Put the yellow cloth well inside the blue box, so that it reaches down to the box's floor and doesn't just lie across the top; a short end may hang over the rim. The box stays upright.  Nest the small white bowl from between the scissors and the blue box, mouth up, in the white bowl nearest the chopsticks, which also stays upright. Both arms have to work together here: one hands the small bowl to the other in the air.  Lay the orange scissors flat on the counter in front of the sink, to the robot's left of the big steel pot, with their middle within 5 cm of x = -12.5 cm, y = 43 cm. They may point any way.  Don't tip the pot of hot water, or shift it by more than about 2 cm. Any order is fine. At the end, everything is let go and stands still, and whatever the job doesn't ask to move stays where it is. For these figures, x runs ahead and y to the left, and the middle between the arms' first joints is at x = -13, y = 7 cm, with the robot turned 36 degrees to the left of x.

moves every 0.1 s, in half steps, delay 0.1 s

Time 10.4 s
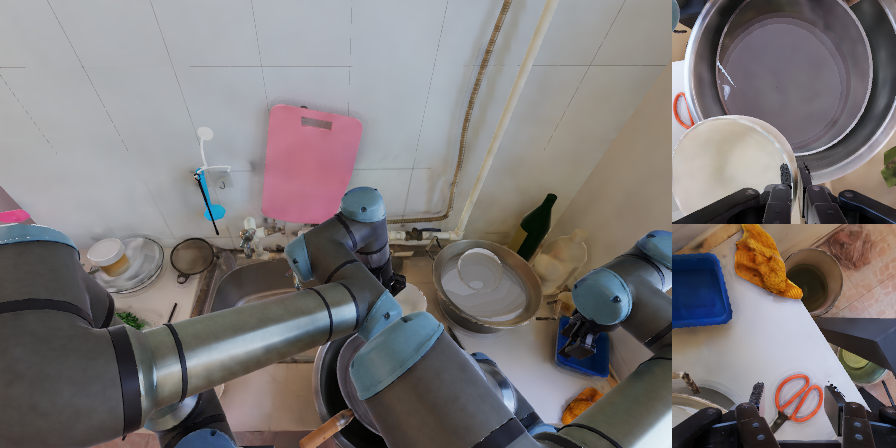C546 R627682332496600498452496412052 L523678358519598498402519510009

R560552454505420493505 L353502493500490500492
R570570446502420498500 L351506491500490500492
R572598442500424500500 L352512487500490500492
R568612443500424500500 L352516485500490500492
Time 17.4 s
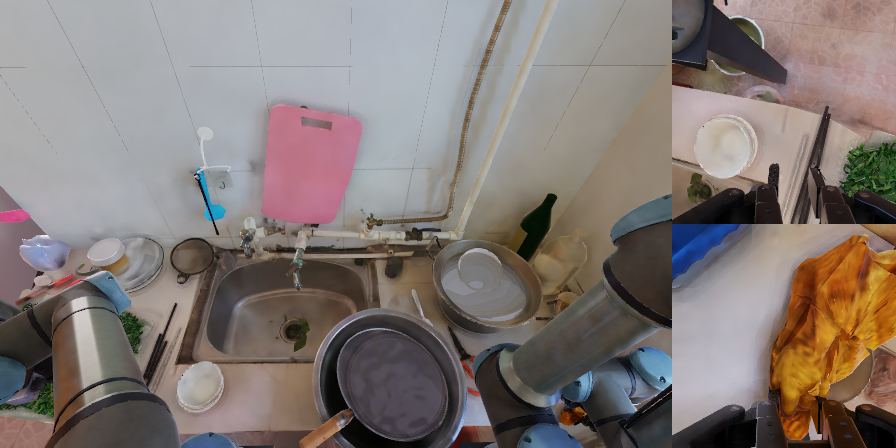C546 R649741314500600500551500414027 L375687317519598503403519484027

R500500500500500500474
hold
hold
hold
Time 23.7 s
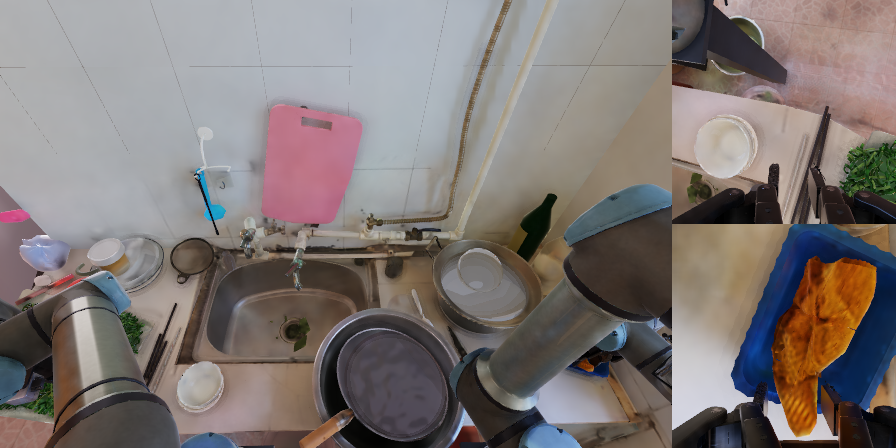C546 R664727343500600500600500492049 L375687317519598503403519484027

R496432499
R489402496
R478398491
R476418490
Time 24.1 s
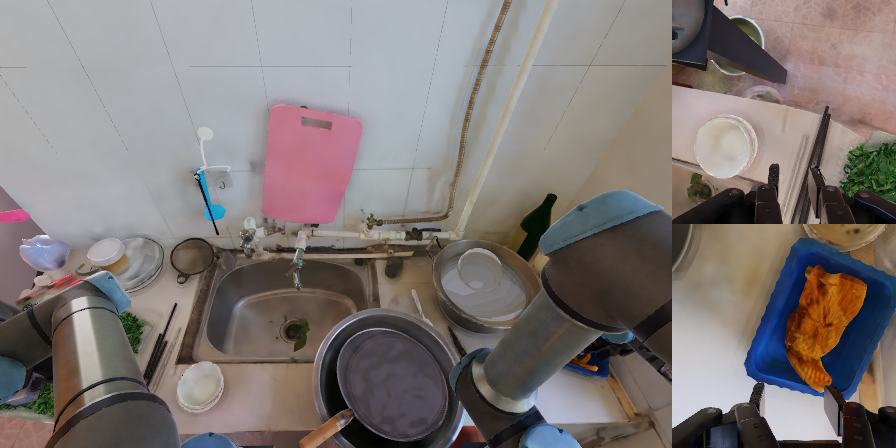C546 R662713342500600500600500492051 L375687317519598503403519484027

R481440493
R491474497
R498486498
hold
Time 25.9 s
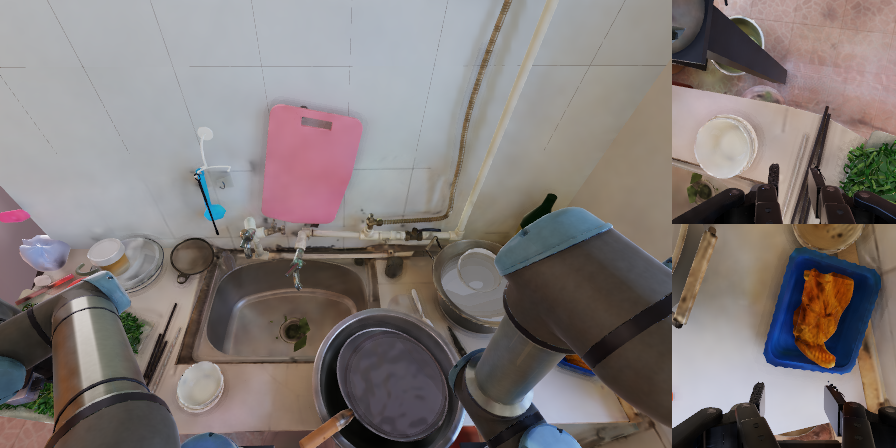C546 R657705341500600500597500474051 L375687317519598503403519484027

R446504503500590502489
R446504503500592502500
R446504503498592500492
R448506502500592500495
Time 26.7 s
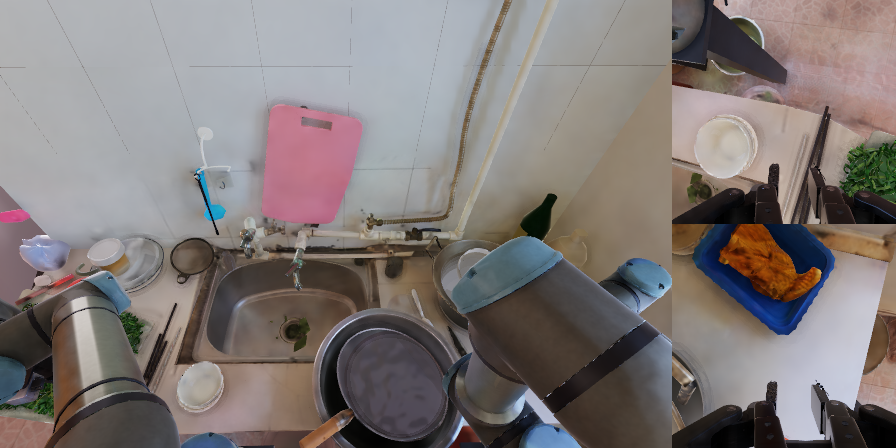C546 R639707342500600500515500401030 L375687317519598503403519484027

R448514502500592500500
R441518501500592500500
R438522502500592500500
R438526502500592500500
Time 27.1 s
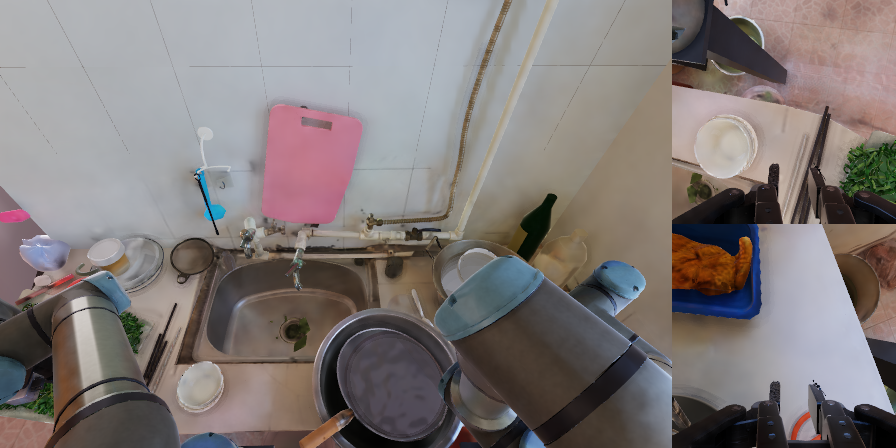C546 R629710342500600500457500410026 L375687317519598503403519484027

R436530502500592500500
R433534500500592500500
R445530501500588500500
R460526500500584500500
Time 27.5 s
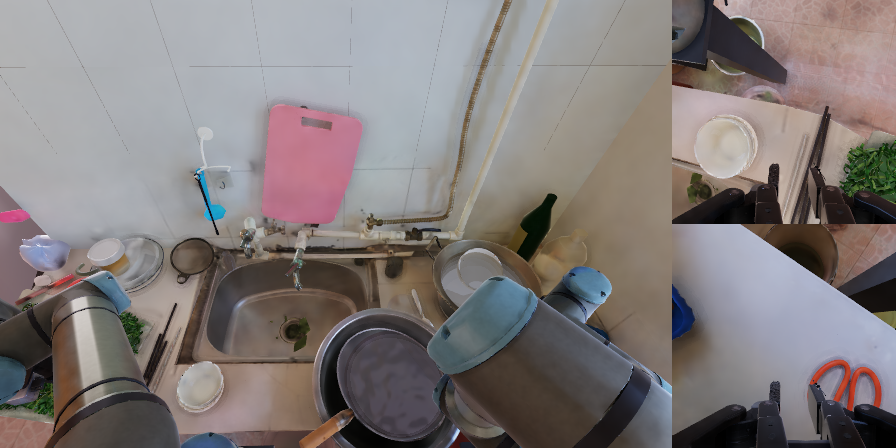C546 R618715342500600500414500450026 L375687317519598503403519484027

R462546500500552500500
R453570499500522500500
R464574500
R482560499
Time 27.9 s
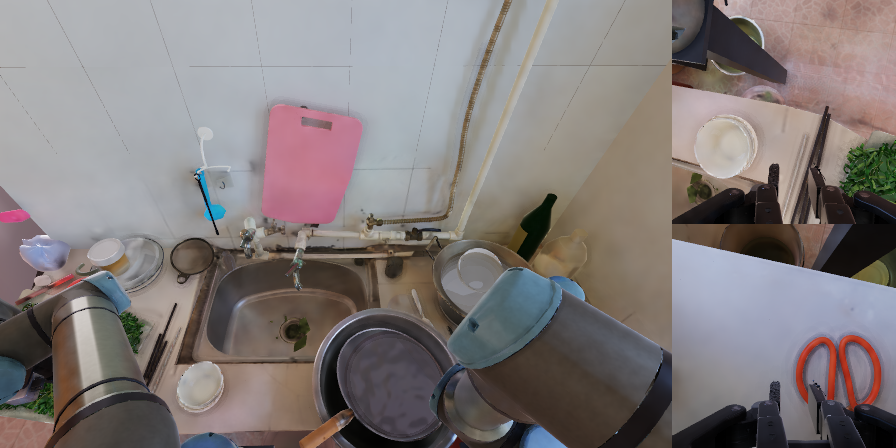C546 R610724343501600501403501477026 L375687317519598503403519484027

R496532499
R498514498
hold
hold
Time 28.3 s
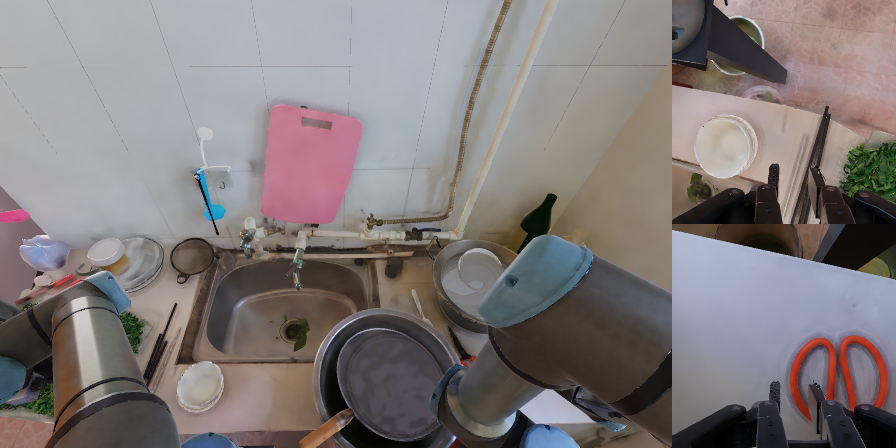C546 R609730343500600500403501477026 L375687317519598503403519484027

R498522498
R497544496
R497550496
R497540496
R500528498
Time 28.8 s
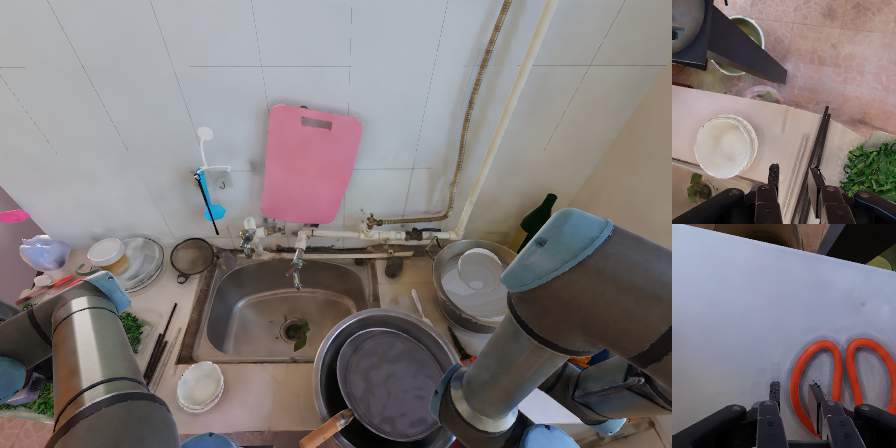C546 R609736342501600500403501477026 L375687317519598503403519484027

R498524498
R500518498
R498516498
R498510498
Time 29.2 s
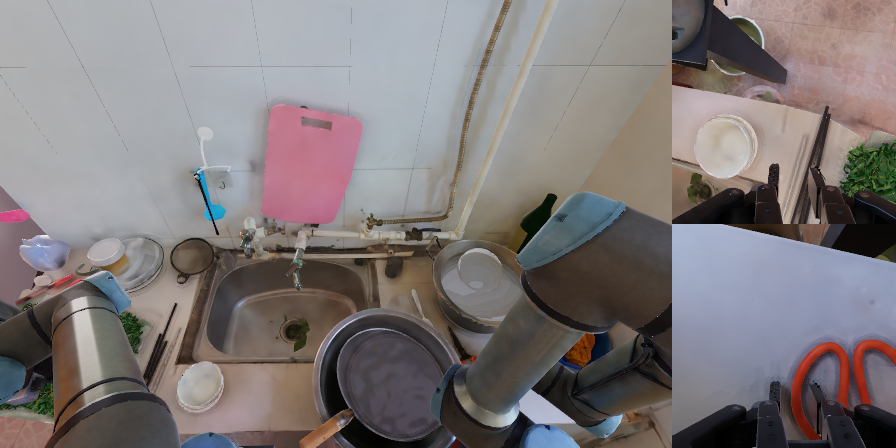C546 R609740342501600500403501477026 L375687317519598503403519484027

R498504498
hold
hold
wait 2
R500500500498500500475
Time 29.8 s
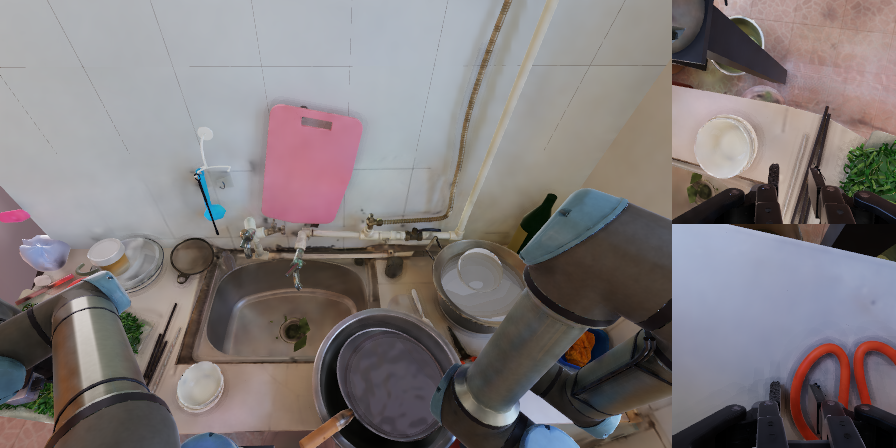C546 R609741342500600500403500477026 L375687317519598503403519484027

R500498500498500500475
R500498502500500500476
R500500500502500500490
R500500500500500500490
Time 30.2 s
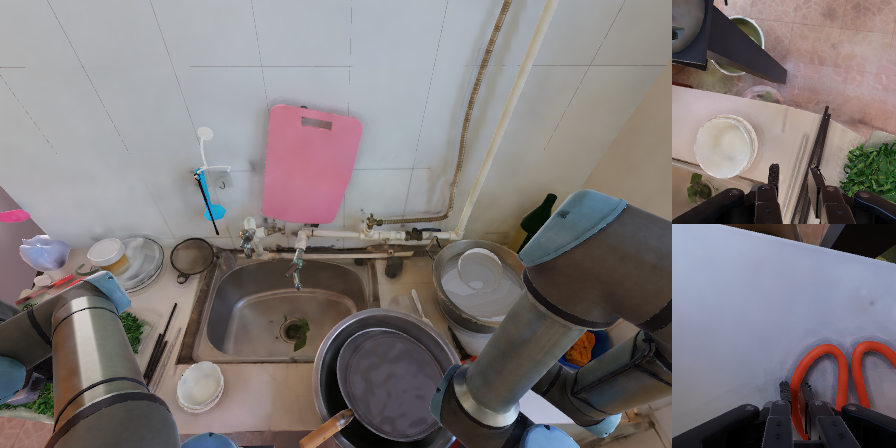C546 R609741342500600500403500477011 L375687317519598503403519484027

R500500500498500502490
hold
hold
hold
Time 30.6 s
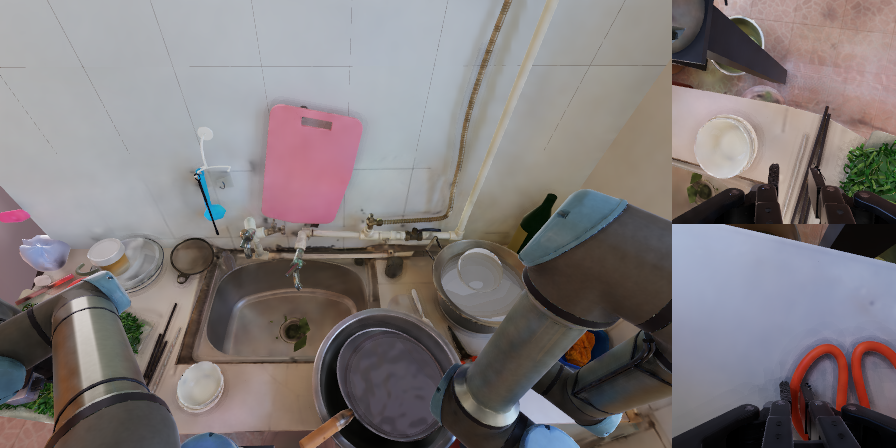C546 R609741342500600499403499477011 L375687317519598503403519484027

hold
hold
R499466492500492500490
R499432484500482500490
R503396479502472498490
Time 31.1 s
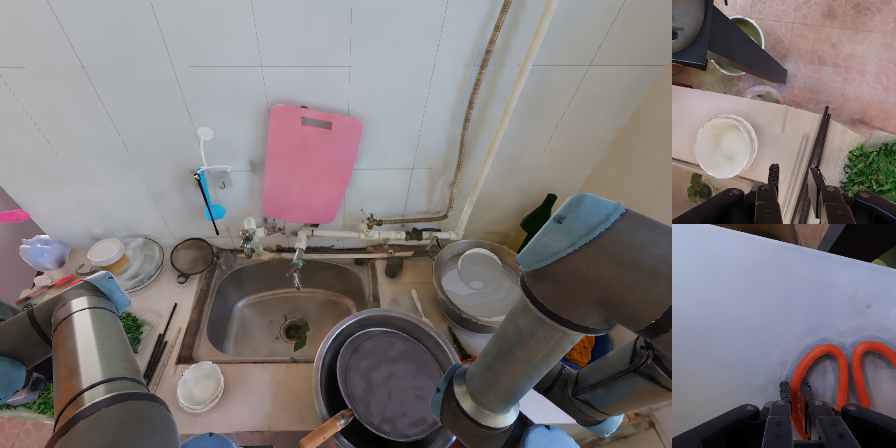C546 R609737341499600499403499474011 L375687317519598503403519484027

R503386481502468500490
R502366486502468500490
R502352488500468500490
R499344494500472498490
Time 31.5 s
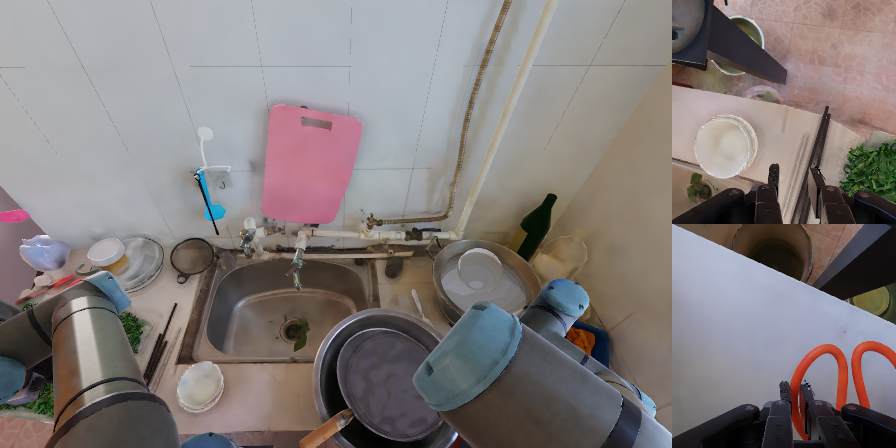C546 R609716338499600500410499456011 L375687317519598503403519484027

R497346496500474498490
R456366503500478500490
R417386503500480500490
R388430506500464500490
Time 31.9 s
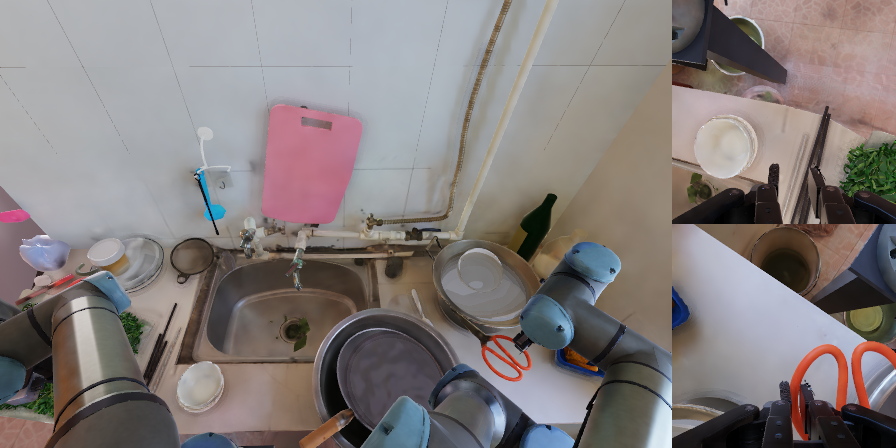C546 R602687338500600499419499441011 L375687317519598503403519484027

R388460506502448500490
R373490506500442500490
R358496508500448500490
R347500508500454500490
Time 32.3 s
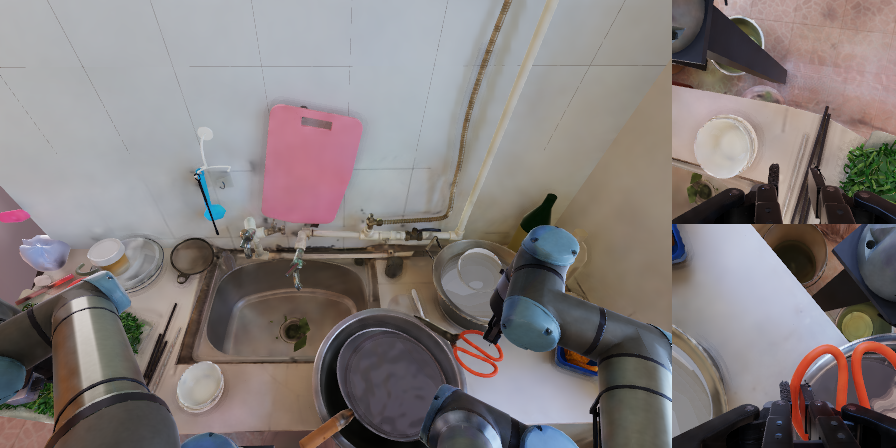C546 R578682339500600500442500418010 L375687317519598503403519484027

R347500508500456500490
R345498508500456500490
R343500509500456500490
R345500508500456500490
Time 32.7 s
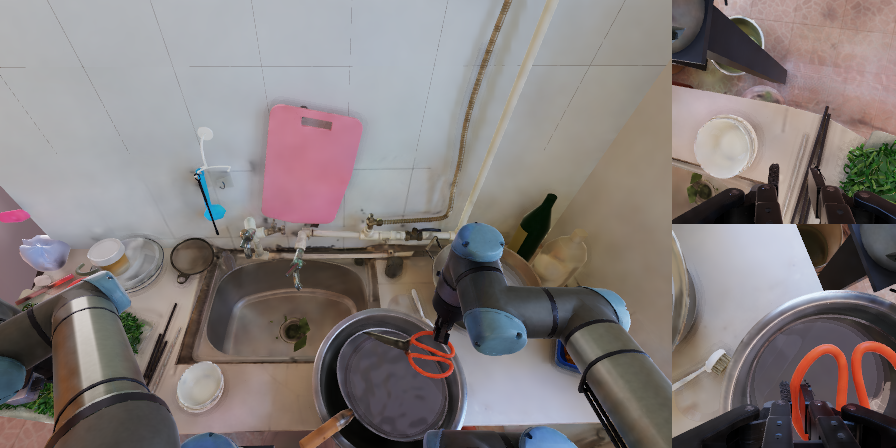C546 R554682340500600500465500406010 L375687317519598503403519484027

R345500508500456500490
R345500508500456500490
R345500508500456500490
R345504506500448500490
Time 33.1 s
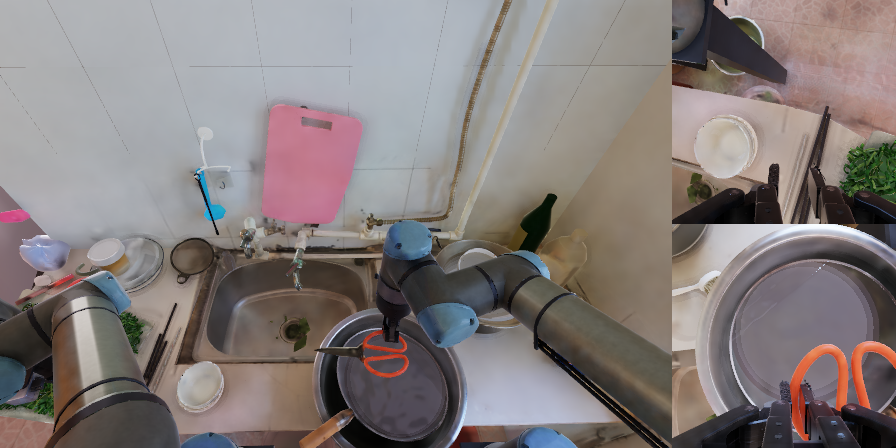C546 R525682342500600500492500400010 L375687317519598503403519484027

R347506508500442500490
R351518505500442500490
R353528507500448498490
R357548505500464498490
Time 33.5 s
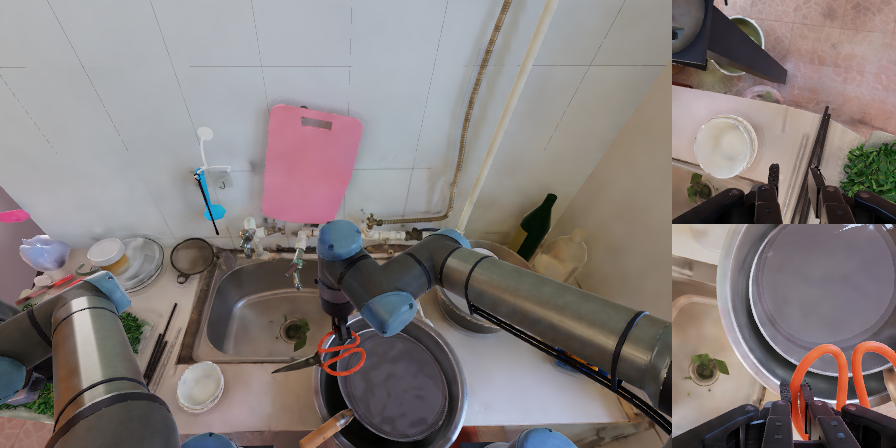C546 R494684343500600500531500405010 L375687317519598503403519484027

R359560506500476500490
R371582502500484500490
R377594503500484500490
R389610501500482498490
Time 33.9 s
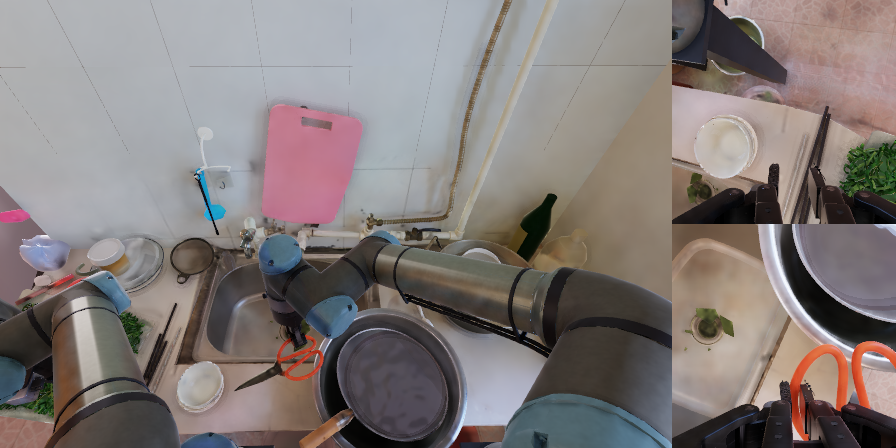C546 R469698344500600500544500410010 L375687317519598503403519484027

R393614503500482500490
R403622499500480500490
R409624500500480500490
R441620499498486500490
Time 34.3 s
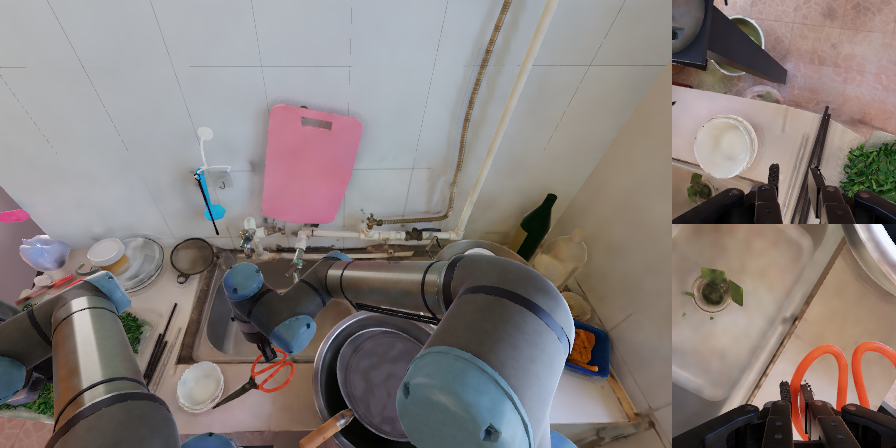C546 R451719344500600500554500416010 L375687317519598503403519484027

R470610501498494500490
R494582499
R498562500
R500542498
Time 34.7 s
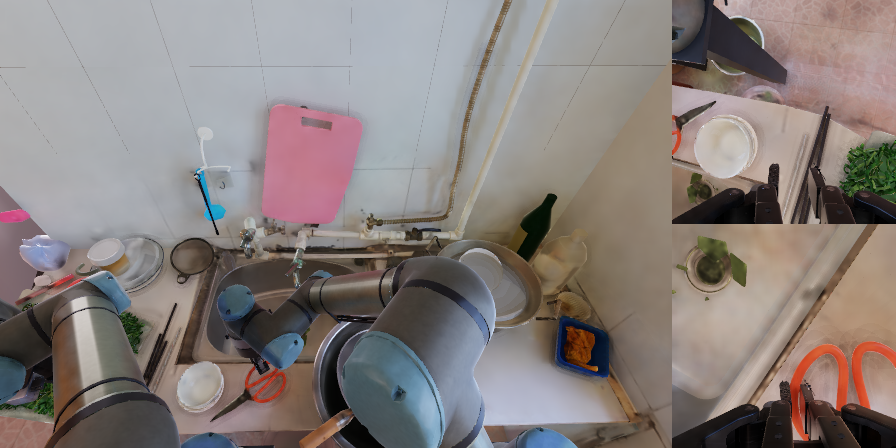C546 R447735344500600500556500417010 L375687317519598503403519484027

R500538498
R502522498
R502512498
R502504498
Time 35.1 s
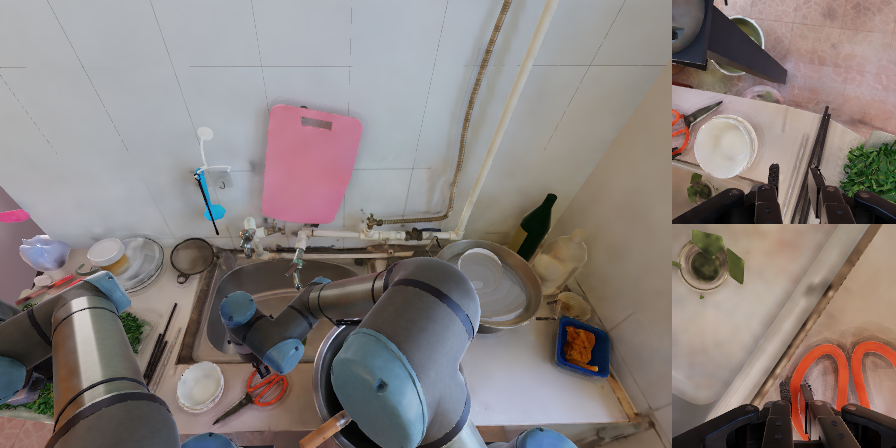C546 R447740344500600500556500417010 L375687317519598503403519484027

hold
hold
R500502500500500498515
R500500500500500498515
R500500500500500500515
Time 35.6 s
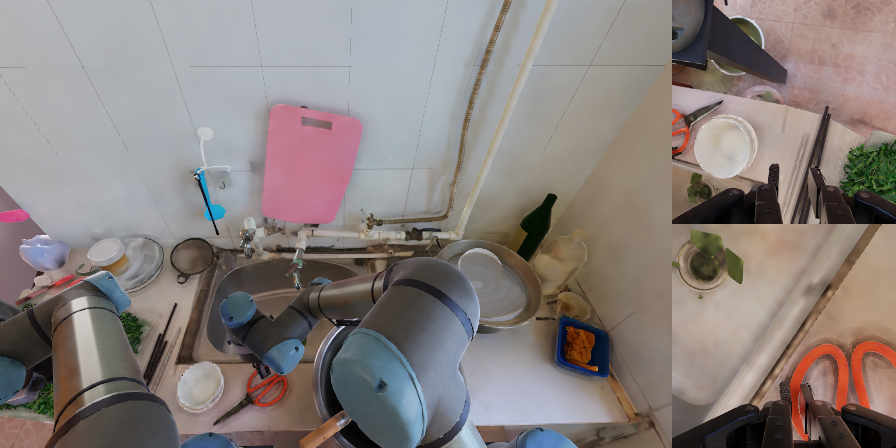C546 R447740344500600500556500417015 L375687317519598503403519484027

R500500500500500500505
R500468500
R500436502
R498394502
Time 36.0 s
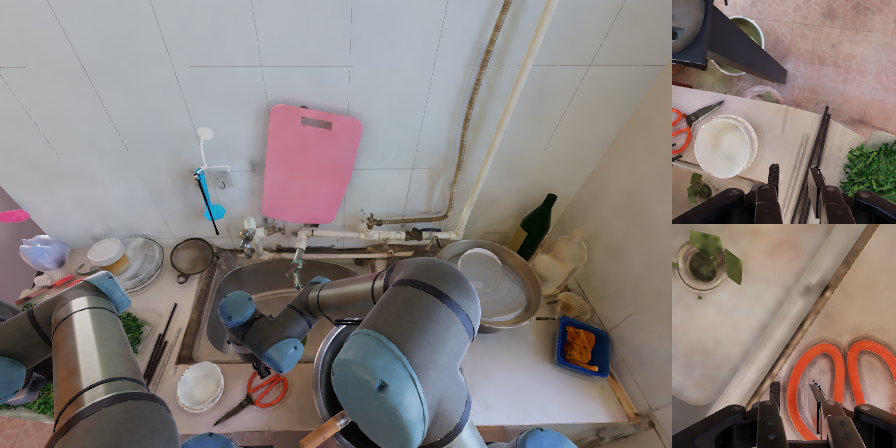C546 R447737344501600499556499417025 L375687317519598503403519484027

R498378502
R498378502
R500392500
R498420502
